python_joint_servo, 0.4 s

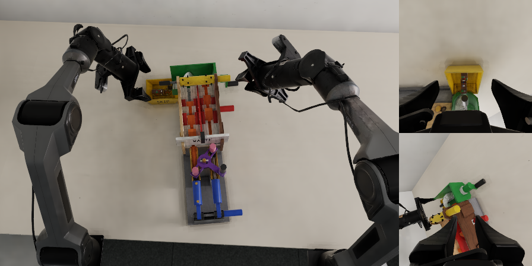R joints 15 107 -80 43 44 15, 422 -78 160, 32 55 -77, -33 -70 -64, 29. L joints -3 132 -103 -30 67 -83, 462 200 59, 4 -46 -89, 99 10 -1, 89. Camera -3 12 840, 38 3 -93, 5 -100 -1
right.servo_j([0.258, 1.859, -1.392, 0.754, 0.762, 0.262])
right.gripper.move(0.029)
left.servo_j([-0.044, 2.299, -1.794, -0.531, 1.163, -1.446])
left.gripper.move(0.089)

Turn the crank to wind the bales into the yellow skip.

right.servo_j([0.323, 1.775, -1.351, 0.590, 0.724, 0.132])
left.servo_j([-0.042, 2.303, -1.800, -0.532, 1.168, -1.447])
left.gripper.move(0.090)
